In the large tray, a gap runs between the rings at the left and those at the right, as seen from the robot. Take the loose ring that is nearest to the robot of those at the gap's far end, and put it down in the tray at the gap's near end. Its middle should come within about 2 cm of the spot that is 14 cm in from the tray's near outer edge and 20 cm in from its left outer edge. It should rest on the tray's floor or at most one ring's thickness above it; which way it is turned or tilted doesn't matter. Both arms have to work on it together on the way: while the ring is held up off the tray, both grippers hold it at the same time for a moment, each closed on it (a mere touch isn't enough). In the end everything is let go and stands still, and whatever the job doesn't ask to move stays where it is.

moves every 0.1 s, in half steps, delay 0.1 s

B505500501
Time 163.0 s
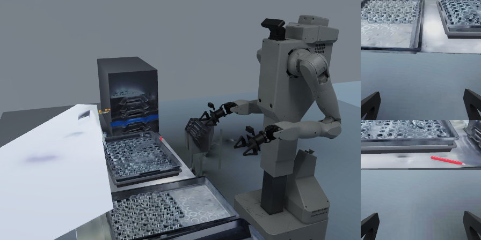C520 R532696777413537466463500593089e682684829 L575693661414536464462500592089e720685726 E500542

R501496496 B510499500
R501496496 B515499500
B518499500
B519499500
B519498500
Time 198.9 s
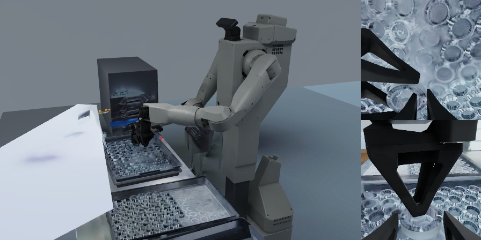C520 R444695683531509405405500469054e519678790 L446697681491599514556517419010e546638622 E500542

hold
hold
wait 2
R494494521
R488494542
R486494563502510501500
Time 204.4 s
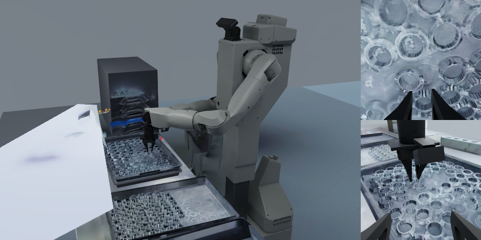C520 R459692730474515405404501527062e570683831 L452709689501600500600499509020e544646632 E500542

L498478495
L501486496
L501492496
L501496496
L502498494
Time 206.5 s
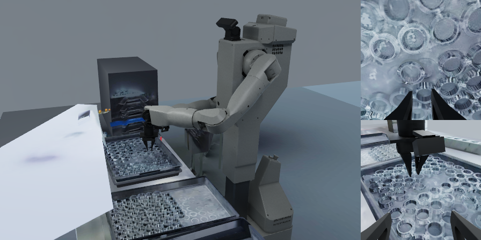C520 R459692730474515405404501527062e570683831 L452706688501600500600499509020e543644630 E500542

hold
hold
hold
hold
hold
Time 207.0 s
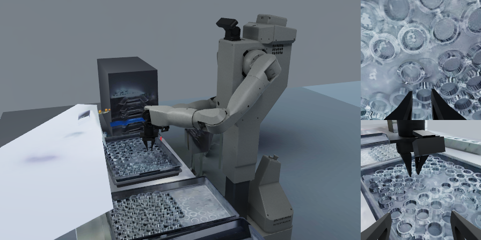C520 R459692730474515405404501527062e570683831 L452706688501600500600499509020e543644630 E500542

done
